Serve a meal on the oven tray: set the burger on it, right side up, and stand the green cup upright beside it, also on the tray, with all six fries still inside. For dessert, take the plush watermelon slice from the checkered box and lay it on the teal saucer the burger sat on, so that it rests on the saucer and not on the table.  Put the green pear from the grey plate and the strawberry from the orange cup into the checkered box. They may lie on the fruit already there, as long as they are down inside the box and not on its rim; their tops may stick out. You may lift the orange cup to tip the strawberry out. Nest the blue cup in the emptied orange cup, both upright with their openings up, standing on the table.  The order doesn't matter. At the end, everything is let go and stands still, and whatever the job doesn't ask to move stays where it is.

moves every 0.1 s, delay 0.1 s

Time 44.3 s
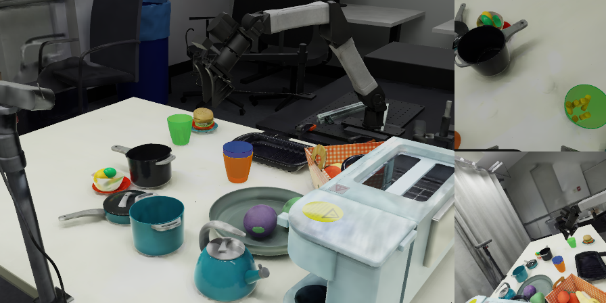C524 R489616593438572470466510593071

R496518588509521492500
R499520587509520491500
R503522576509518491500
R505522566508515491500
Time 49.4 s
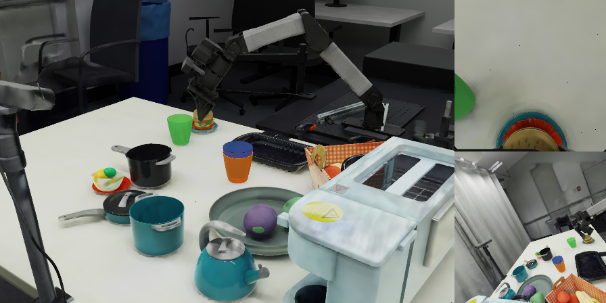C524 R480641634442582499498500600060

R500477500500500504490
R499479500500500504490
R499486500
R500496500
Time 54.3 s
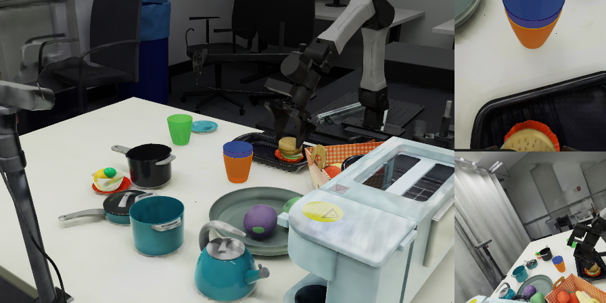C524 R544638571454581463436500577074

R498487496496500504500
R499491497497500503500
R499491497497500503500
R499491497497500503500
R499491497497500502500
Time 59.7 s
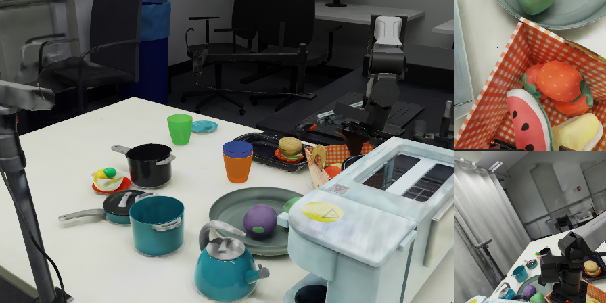C524 R586634520469592476439500579068

R496503499499500501462
R496493498497500501462
R498484498495500502475
R498478499494500502486
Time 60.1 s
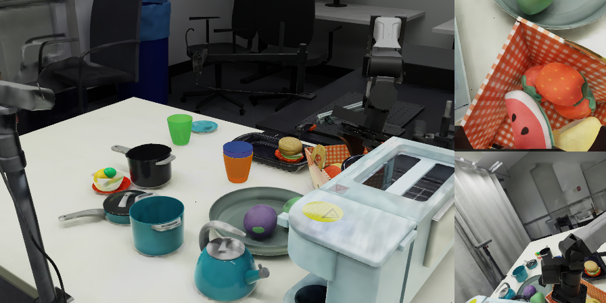C524 R585635520468592476439500579044

R499471500493499502486
R499462500491499503486
R499457500490499503490
R499455500490500503490
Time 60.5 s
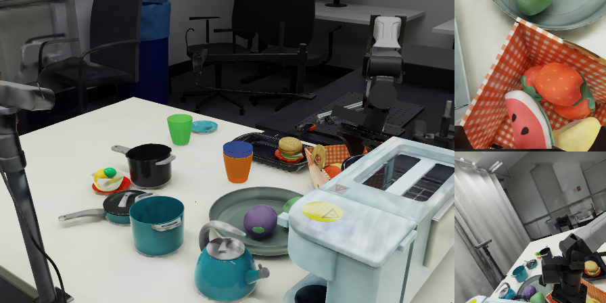C524 R585634520468591475439501579044

R499462499491499503490
R500470499493499502490
R500475499494499502490
R500476500495499502490
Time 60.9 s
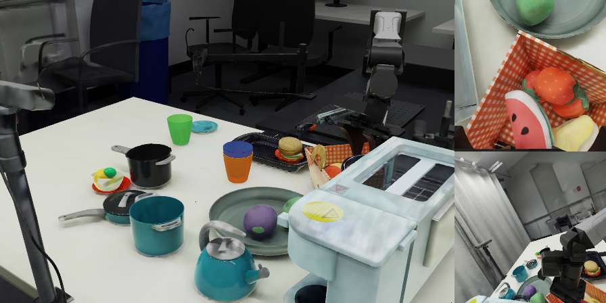C524 R585630520467590471439503579044

R500476500495499502490
R500476500495499502490
R500478500495499502490
R501483500497499501490
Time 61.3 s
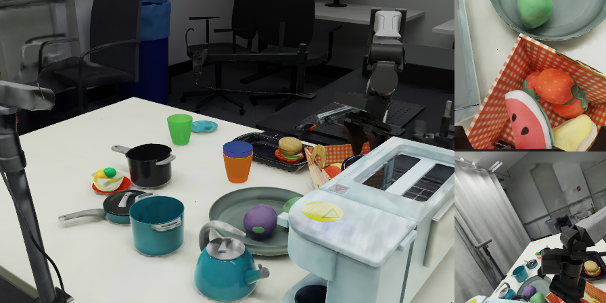C524 R585627520466589469439504579044

R500492500
hold
R501504500
R501504500
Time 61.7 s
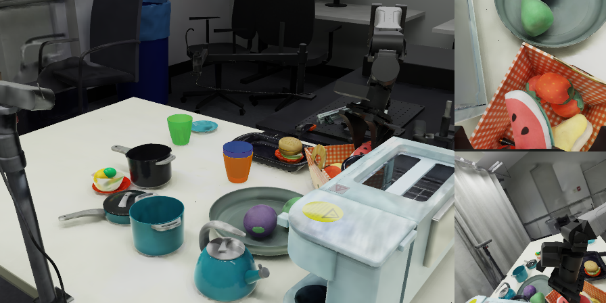C524 R585623520465588466439506579044

R500504500
R500503500
R501503500
R501504500
R501506501
R501507502
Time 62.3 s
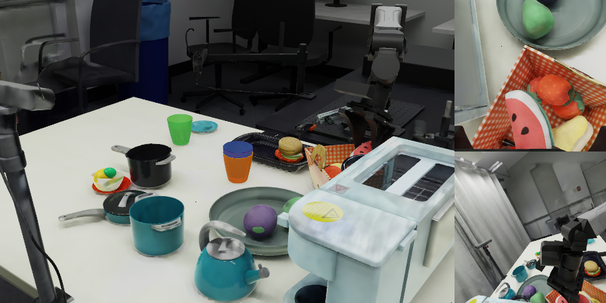C524 R585622519465587465439507579044

R501507502
R501505502
R501503501
hold
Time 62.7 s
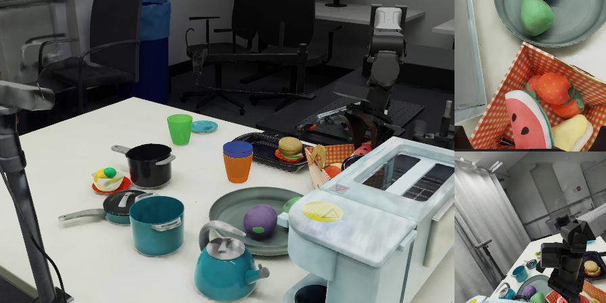C524 R585624520466588467439505579044

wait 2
R500481499495500501490
R499461499490501503490
R491443503486502504490
R484426506483503506490
R467419516482505507490
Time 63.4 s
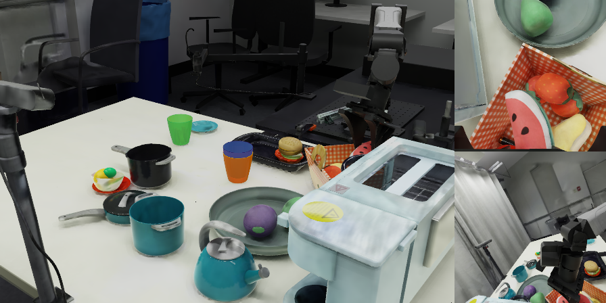C524 R584621520465587466439507579044

R453422524484507507490
R440446535491509505490
R435470541498510503490
R437488547503509501490
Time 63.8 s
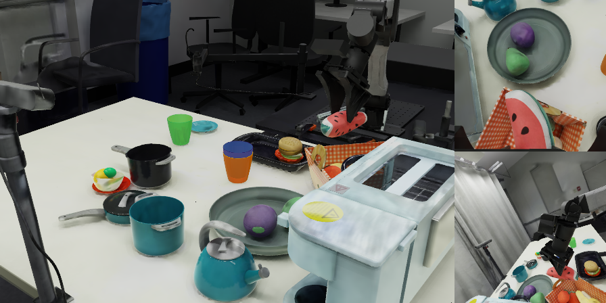C524 R566602526455579459448513584044

R440495550504508499490
R442498549503506499490
R441500548503506499490
R442504547503505500490
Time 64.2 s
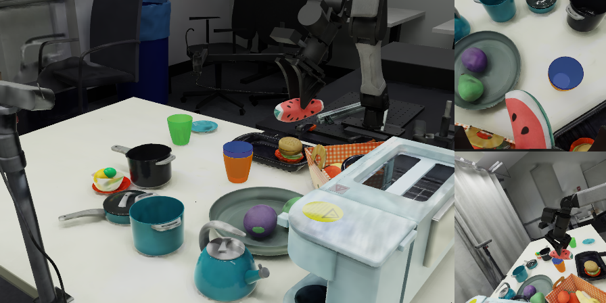C524 R543600543448580469460510591044

R443506547502505500490
R446507549502504500490
R445506550501504501490
R447505553501504502490
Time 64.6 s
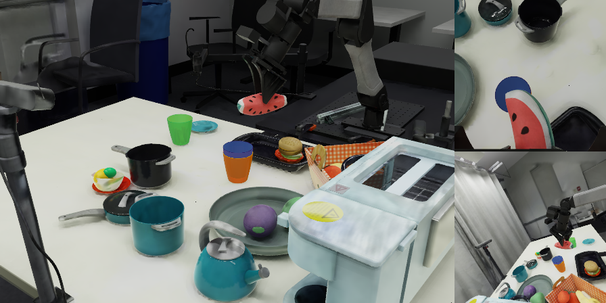C524 R522603562446581479471506596044

R448505554501504502490
R449504555500504504490
R448504556499503505490
R451506559500503505490
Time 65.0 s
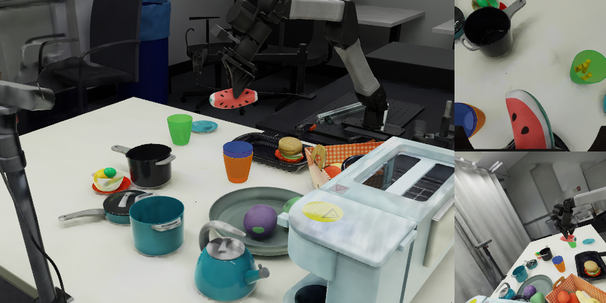C524 R505606583444582487482502598044

R449506559499503507490
R454510561500503507490
R460513563500503506490
R466521563500503505490
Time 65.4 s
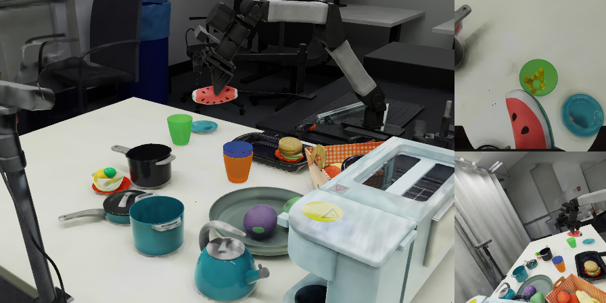C524 R492611607443582495491500600044

R471530563501502504490
R477543556501501503490
R481553548501501502490
R483553529500499503490
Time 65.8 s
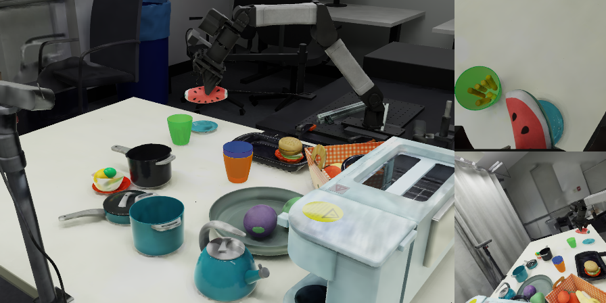C524 R486621630443582502499497600044

R483547515499498505490
R484536502499497506490
R485527497498496507490
R486520494498496507490
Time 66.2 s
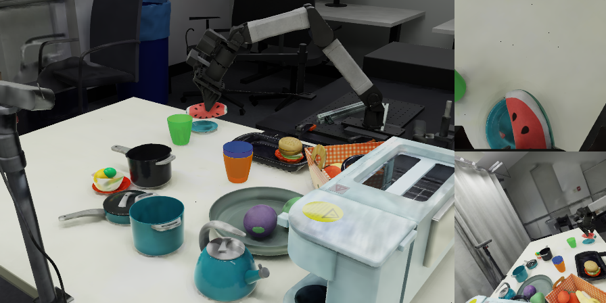C524 R486636639446584504501496600044

R489517493498497506490
R490512492498497505490
R492509493498497504490
R493506494498498503490
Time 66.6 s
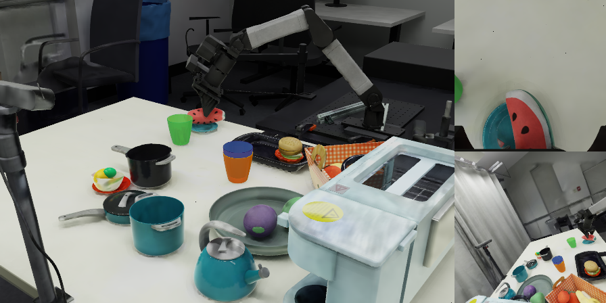C524 R484640638443582503500497600044

R495506493499498503490
R495500493499498504522
R495493494499498505522
R496486496499498506518
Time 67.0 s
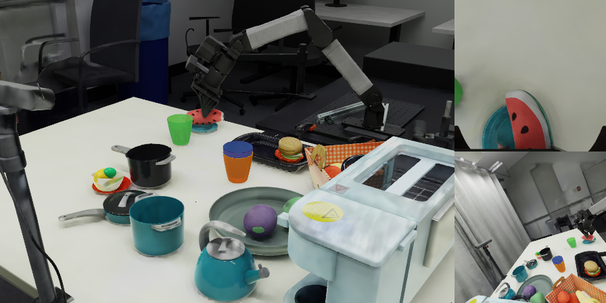C524 R483641638442582503500497600058

R495479496499498507500
R496475496499498507500
R496470496499498508500
R496470496499498508500
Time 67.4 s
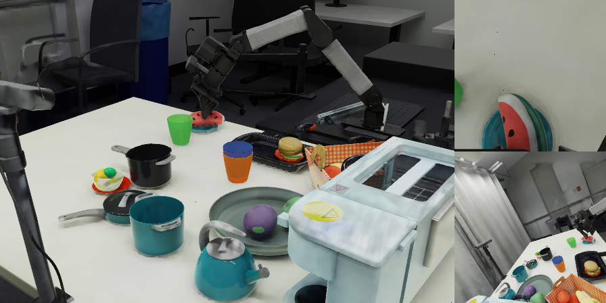C524 R483641638442581502499497600066

R496470495499498508500
R496471496499498508500
R496472496499499508500
R496472496499499507500
R497473496499499507500
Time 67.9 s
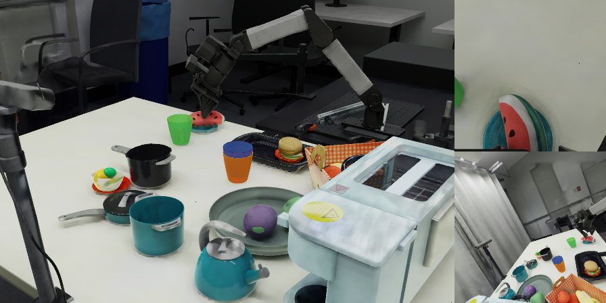C524 R483640638441581502499497600066

R497475497499499507500
R497482497499499505500
R498493498
R500504499
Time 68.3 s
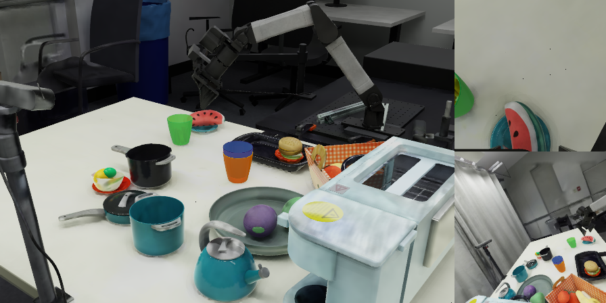C524 R482632638435576501499498600066

R501508499
R501508500
R501508500
R501507500
R501507500
R501507500
R501507500
R501507500
R501493494500499500500
R500479489499498503500
R495474475496496504500
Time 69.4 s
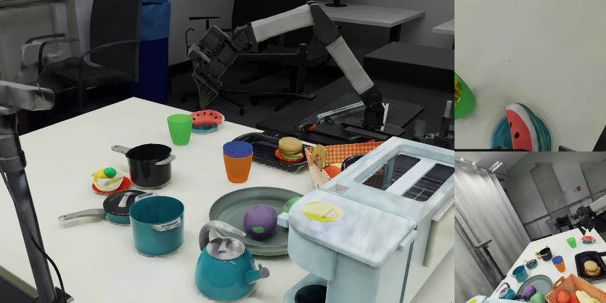C524 R482632637435576500498498600066

R490470462493495506500
R483463453490494509485
R481464449488494509485
R484473458489495507471
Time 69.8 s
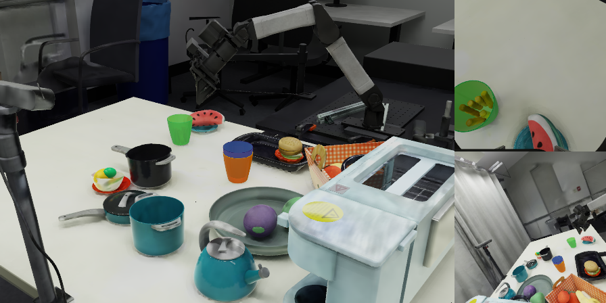C524 R478625627431572493492503600051

R488482468491497504482
R495492482493499501486
R497496491495501500507
R500497495497501499500
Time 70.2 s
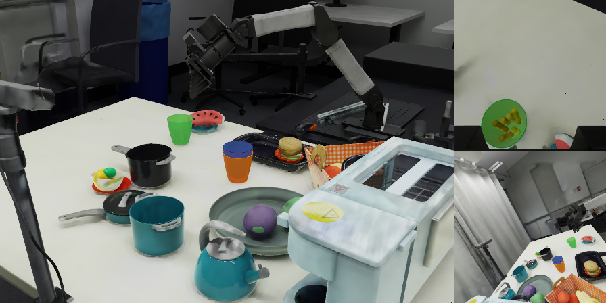C524 R474619618427567484487509599029

R500497496
R500497497
R500497497
R500497497
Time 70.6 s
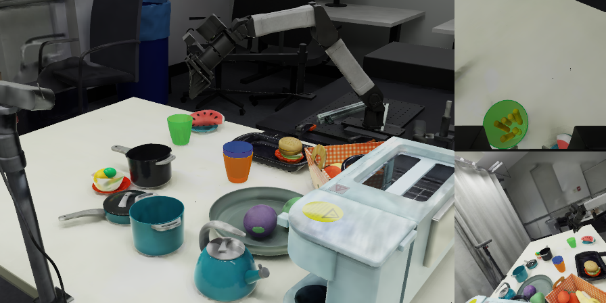C524 R474619618427567484488510599027

R501498498
R501500498
R502502498
R501501499
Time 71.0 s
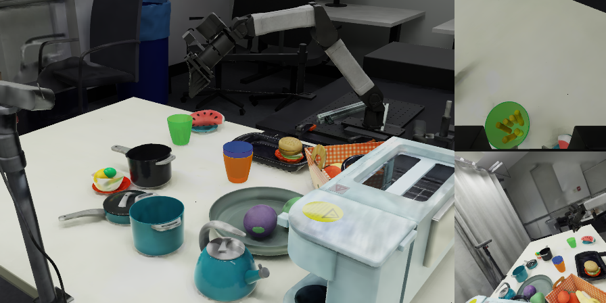C524 R474618618427567484488512599027

hold
hold
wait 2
R492505499
R486510497
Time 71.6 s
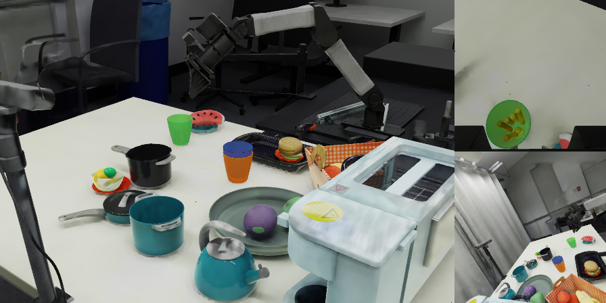C524 R474619617428567484488512599027

R475518494500499502500
R469524492500498503500
R473527491500498503500
R479526492500498503500
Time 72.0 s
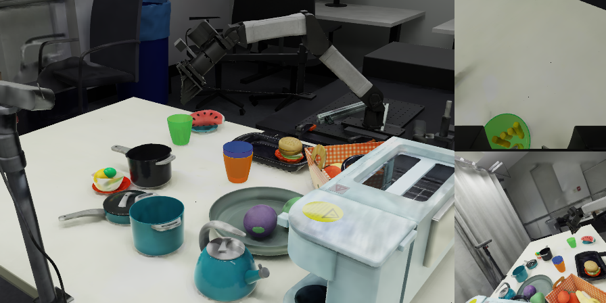C524 R467625616427567483488512599027

R487521494500499502500
R488513496500499504500
R488506497500500505500
R488503497500500505500
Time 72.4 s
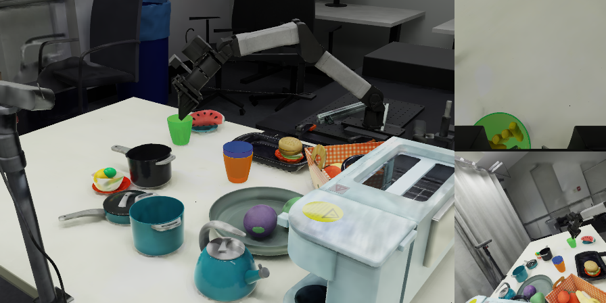C524 R465635614431570482487512598027

R490502497500500505500
R492502498500500504500
R492499499500500505500
R492498500500500505500
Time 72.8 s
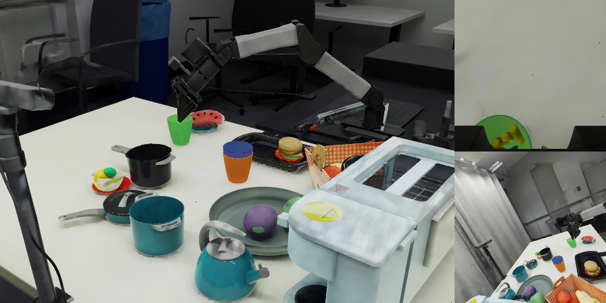C524 R465636614430570482487512598027

R493499500500500504500
R494500500500500503500
R496495500500500504472
R497490500500500504472
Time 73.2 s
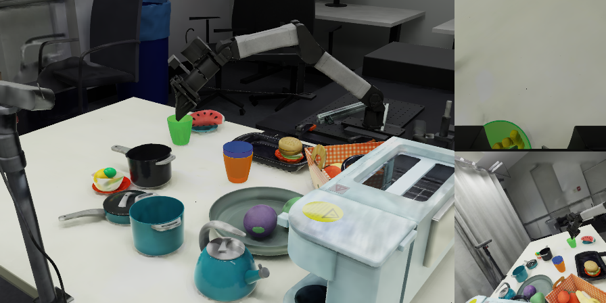C524 R463635613428567482486512598020

R499486500500500503486
R501479501500500503500
R502476501500500504500
R502473501500500505500
R502473501500500504497
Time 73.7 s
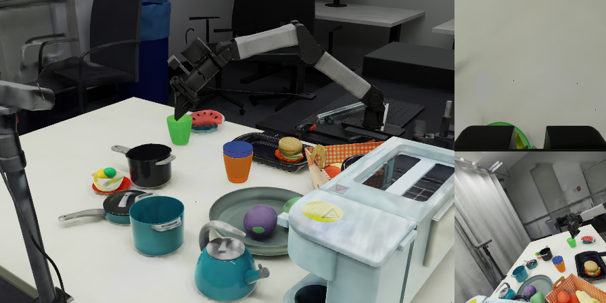C524 R462636613427566482486512598003

R502473501500500504497
R502474501500500504497
R502473501500500504497
R502473501500500504497
R502473501500500504497
R502475501500500504497
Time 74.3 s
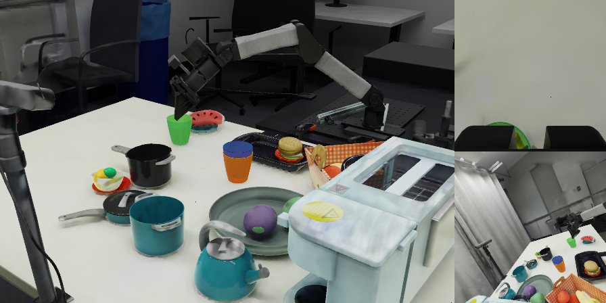C524 R462635613427566482486512598003

R501478501500500503497
R500486501
R500498501
R500504501
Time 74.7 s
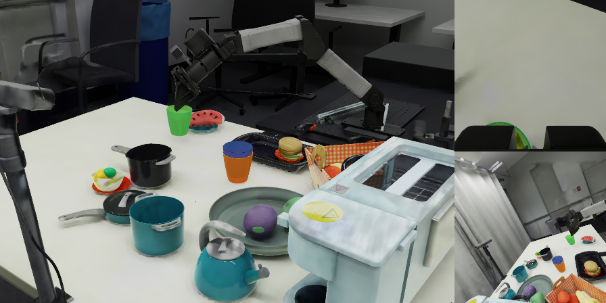C524 R462628613424562481486512598003

R500505501
R500505501
R500504500
R499504500
R499505500
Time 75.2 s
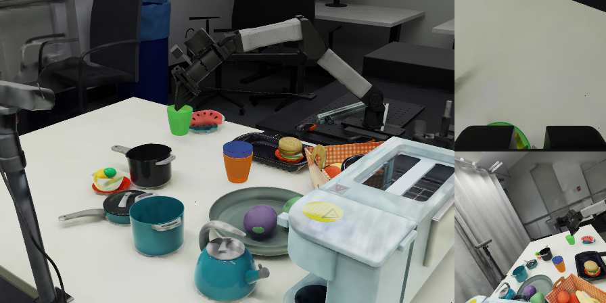C524 R463628613424563481486512598003

R500506500
R500509500
R500509500
R500509500
R503488499500500502497
R506467497500499506497
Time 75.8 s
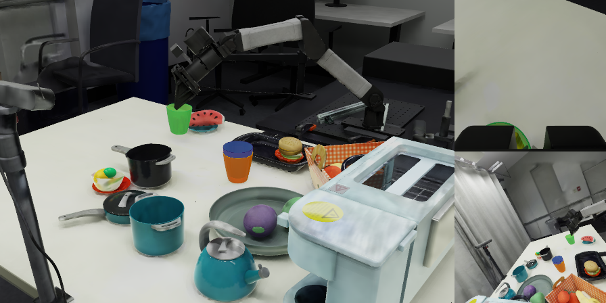C524 R462627613424563481486512598003

R520458489499497507497
R534449482499495508497
R550446472499491509497
R555445464499488511497
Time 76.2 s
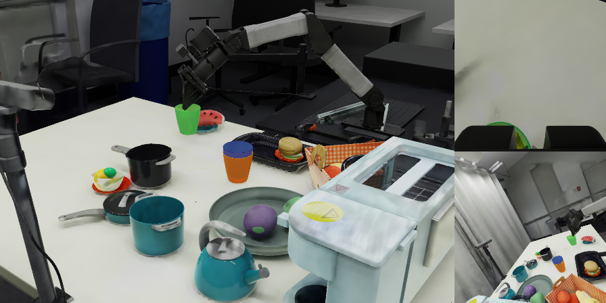C524 R471626611427566480484512598003

R561456463499486510497
R564469464499485508497
R568484470499485505497
R569493474499485503497
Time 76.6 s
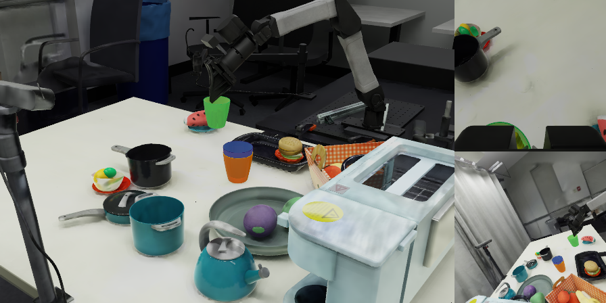C524 R493618601430565471471511595003

R563502479499487502497
R556508483498488503497
R537519487498491503497
R522528491498493503497
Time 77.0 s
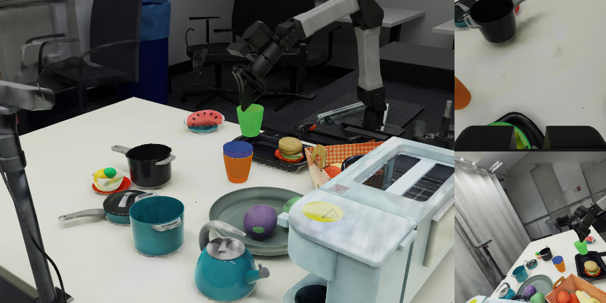C524 R515623595438570464461512591003

R505523493498496505497
R497517494498497507497
R494511494497497508497
R495512494498498506497
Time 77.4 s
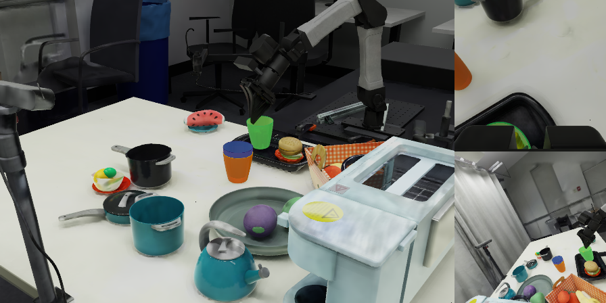C524 R520632595440571462458513590003

R498511495498498504497
R499507496498498503497
R499504496498498503497
R500502496498498503497
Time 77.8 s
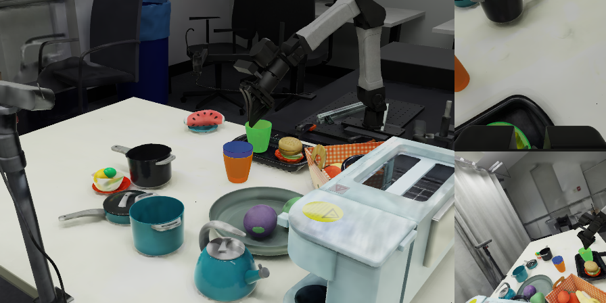C524 R519634594439570462458512590003

R500503497499498503497
R501504497499498502497
R501496497499498503518
R499488497498499505518
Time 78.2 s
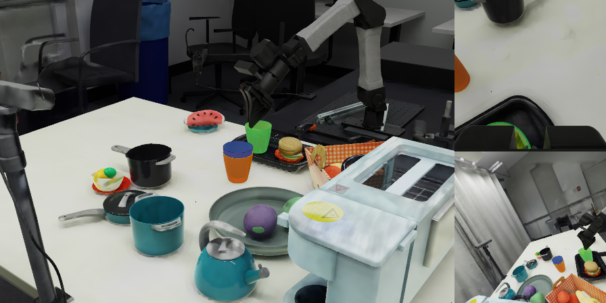C524 R519635594439569461457512589004

R499482498498499506516
R500478499498499507500
R501473500498500507500
R500468500498500508500
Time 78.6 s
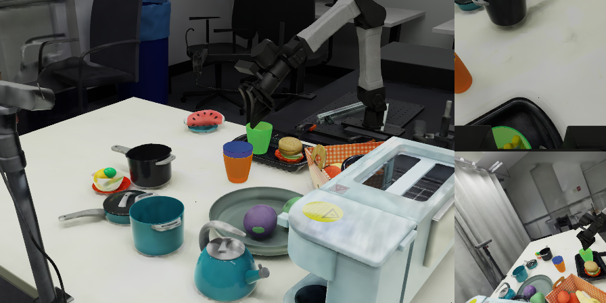C524 R519634593438567460456512589021

R500472500498500507500
R500479500498500505500
R500485500499500504500
R501487500499500503500
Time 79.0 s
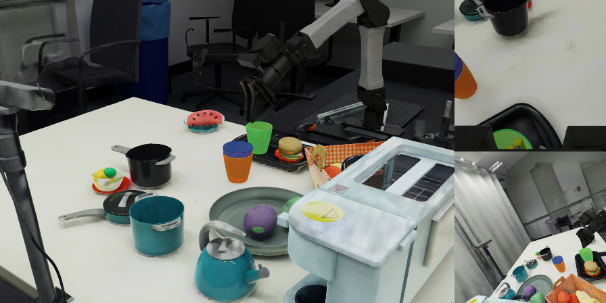C524 R518630593435564459455512589021

R501487501499500503500
R501487501499500503500
R501488501
R501492501
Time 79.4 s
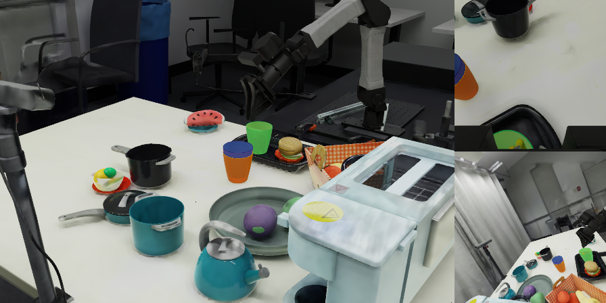C524 R518628593434562458455512589021

R501498501
R501502501
R501503501
R501503501
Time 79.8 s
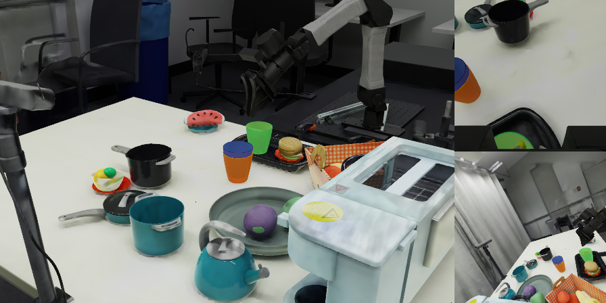C524 R518626593433561458455512588021

R501503501
R501503501
R500502501
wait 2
R499491496
R499481492500499501500
R503480475499497499500
R507479457499495498500
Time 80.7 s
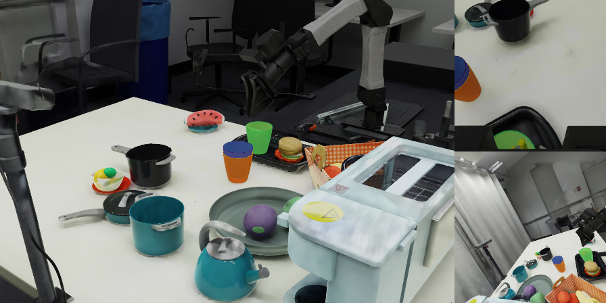C524 R519626592434562457454512588021

R512481435498494497508
R516488424499495495508
R517499420499497493527
R516508421501499491521
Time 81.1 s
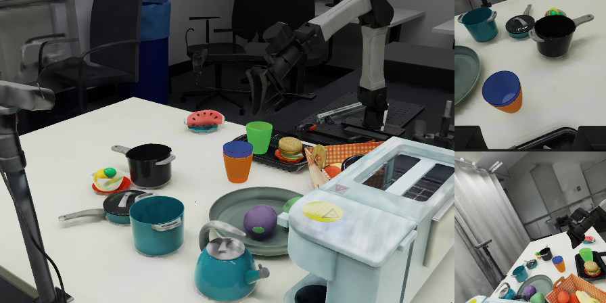C524 R524617569440558445441514580035

R514512425501501492533
R513512425501502493519
R515512425501503494512
R517512424501503494500
